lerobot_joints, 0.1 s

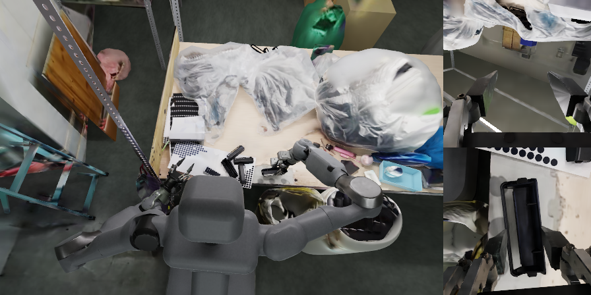R joints 50 26 -108 95 27 -4 -54, 431 -303 62, -1 26 -97, 98 21 5, 42. L joints 94 -28 -10 -120 139 28 6, 397 174 169, 87 -50 0, 49 86 -13, 62. Camera -109 -20 1342, 46 2 -89, 9 -100 2
{"right_j1.pos": 50.4, "right_j2.pos": 26.0, "right_j3.pos": -108.1, "right_j4.pos": 95.1, "right_j5.pos": 27.3, "right_j6.pos": -4.1, "right_j7.pos": -54.0, "right_grip.pos": 48, "left_j1.pos": 94.2, "left_j2.pos": -27.7, "left_j3.pos": -10.2, "left_j4.pos": -120.0, "left_j5.pos": 138.6, "left_j6.pos": 28.0, "left_j7.pos": 5.7, "left_grip.pos": 70}

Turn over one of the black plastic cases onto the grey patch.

{"right_j1.pos": 50.2, "right_j2.pos": 25.1, "right_j3.pos": -108.5, "right_j4.pos": 94.6, "right_j5.pos": 27.0, "right_j6.pos": -3.2, "right_j7.pos": -54.0, "right_grip.pos": 36, "left_j1.pos": 95.1, "left_j2.pos": -29.1, "left_j3.pos": -11.9, "left_j4.pos": -119.9, "left_j5.pos": 139.0, "left_j6.pos": 27.0, "left_j7.pos": 4.4, "left_grip.pos": 71}
